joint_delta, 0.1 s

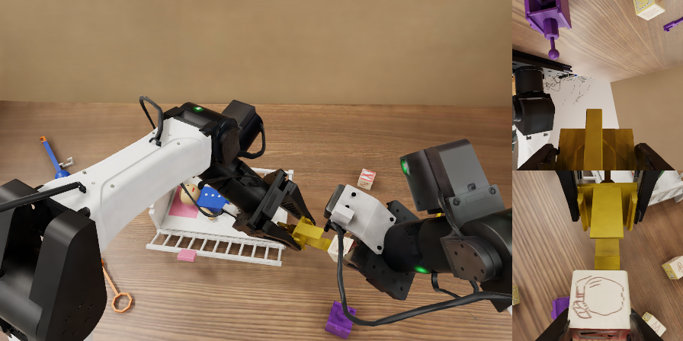R joints 20 66 63 -60 -18 -40, 236 -110 217, 32 44 -84, 88 -46 9, 29. L joints -26 112 92 -66 55 -85, 283 -41 184, -32 -76 -56, 87 -47 15, 39. Camera 7 -5 703, 60 6 -80, 5 -100 -4

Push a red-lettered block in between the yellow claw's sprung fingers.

R503504512502507505488 L500506498498510490488
